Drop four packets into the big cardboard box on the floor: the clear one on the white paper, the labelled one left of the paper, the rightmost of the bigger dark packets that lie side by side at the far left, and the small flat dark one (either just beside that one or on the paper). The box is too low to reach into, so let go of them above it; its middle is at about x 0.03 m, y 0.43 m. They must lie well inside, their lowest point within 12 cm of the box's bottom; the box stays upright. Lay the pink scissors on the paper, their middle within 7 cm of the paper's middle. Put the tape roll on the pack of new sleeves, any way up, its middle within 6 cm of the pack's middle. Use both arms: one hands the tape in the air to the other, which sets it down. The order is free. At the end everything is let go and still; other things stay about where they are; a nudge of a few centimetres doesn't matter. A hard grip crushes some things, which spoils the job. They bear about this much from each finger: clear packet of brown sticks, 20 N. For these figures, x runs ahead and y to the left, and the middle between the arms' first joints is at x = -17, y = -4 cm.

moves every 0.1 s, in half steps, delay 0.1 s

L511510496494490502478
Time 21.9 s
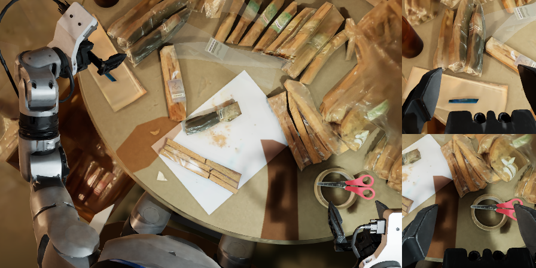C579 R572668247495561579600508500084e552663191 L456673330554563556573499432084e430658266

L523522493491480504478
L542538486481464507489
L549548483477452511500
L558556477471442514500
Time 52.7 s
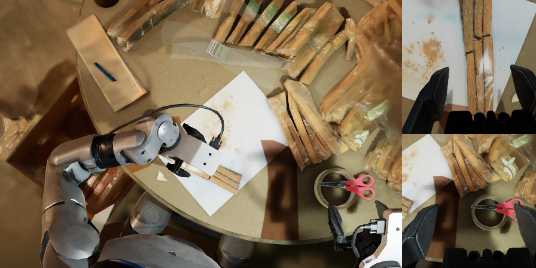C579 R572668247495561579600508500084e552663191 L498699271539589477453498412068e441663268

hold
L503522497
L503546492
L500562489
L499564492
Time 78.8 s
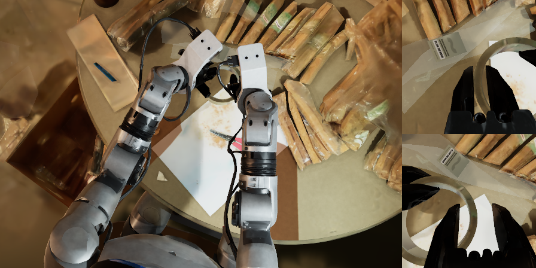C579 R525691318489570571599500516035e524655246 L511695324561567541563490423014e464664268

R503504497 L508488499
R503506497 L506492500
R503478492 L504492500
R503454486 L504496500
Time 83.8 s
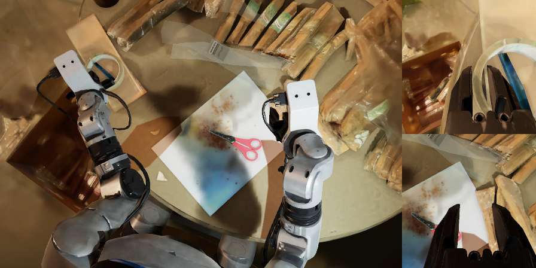C579 R543676295489570570599500515035e543661233 L432712328469567568586490550022e461676256

hold
hold
hold
hold
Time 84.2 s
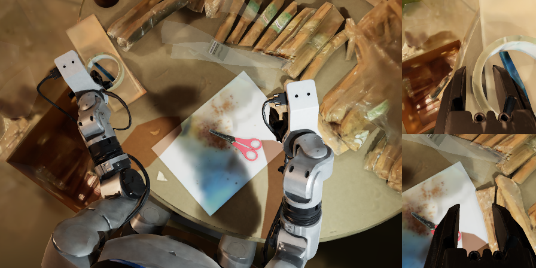C579 R543676295489570570599500515035e543661233 L432712328469567567586490550029e461676256

L502472495
L506448489
L495412472
L484392459
L481406458
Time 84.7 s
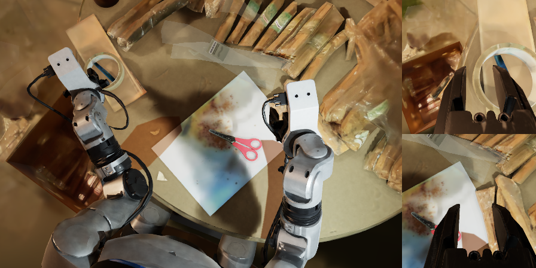C579 R543676295489570570599500515035e543661233 L432702325469567568586490550029e462675256

L482430466
L493468481
L499488492
hold
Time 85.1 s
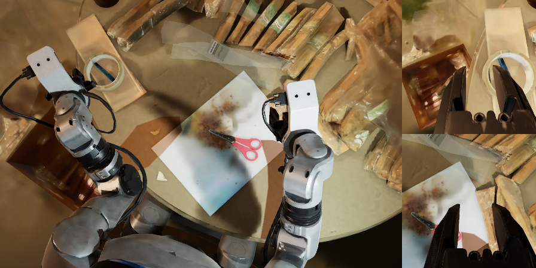C579 R543676295489570570599500515035e543661233 L429691321469567568586490550029e460674258

hold
hold
hold
hold
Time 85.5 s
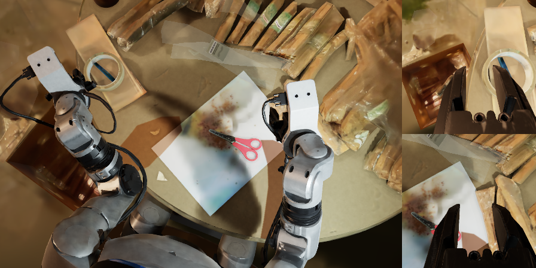C579 R543676295489570570599500515035e543661233 L429690321469567567586490550029e460674258

hold
hold
hold
hold
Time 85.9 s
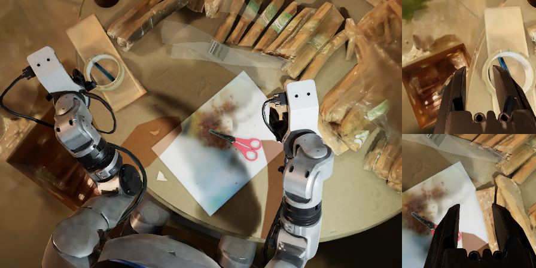C579 R543676295489570570599500515035e543661233 L429690320469567567586490550029e460674258

hold
hold
hold
hold
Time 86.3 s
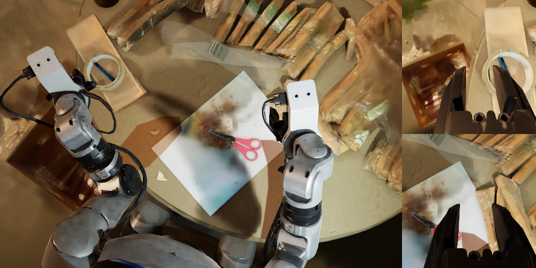C579 R543676295489570570599500515035e543661233 L429690320469567567586490550029e460674258

done
